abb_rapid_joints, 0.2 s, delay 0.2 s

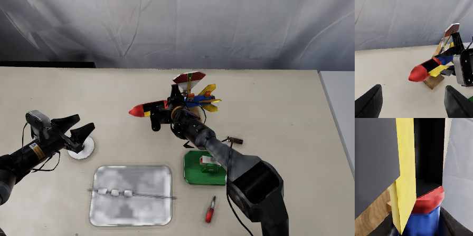R joints 35 122 -86 -41 24 -33, 486 -37 125, 70 11 -70, 69 13 71, 36. L joints 20 86 -38 83 -60 -72, 357 228 235, 72 -65 -26, -57 -76 33, 60. Camera -4 -3 926, 48 -5 -88, -2 -100 4
T_ROB_R: MoveAbsJ [34.6,121.8,-86.4,-41.0,24.2,-32.5], vmax, fine, tool0;
T_ROB_R: g_MoveTo 35.9;
T_ROB_L: MoveAbsJ [20.5,85.5,-38.3,83.0,-59.7,-71.9], vmax, fine, tool0;
T_ROB_L: g_MoveTo 60.3;

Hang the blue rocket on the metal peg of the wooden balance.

T_ROB_R: MoveAbsJ [34.4,122.3,-87.5,-39.8,24.6,-33.7], vmax, fine, tool0;
T_ROB_R: g_MoveTo 0.0;
